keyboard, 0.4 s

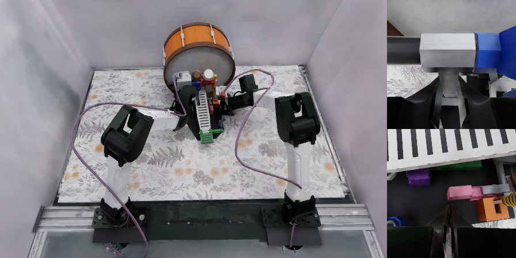R 90 829 581, -87 49 8, 3 -11 99, 0. L -65 765 636, -12 31 94, 99 1 12, 19. Camera 853, -2 86 51, 100 2 0

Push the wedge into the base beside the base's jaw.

R> a6 f2 s1 L> x19
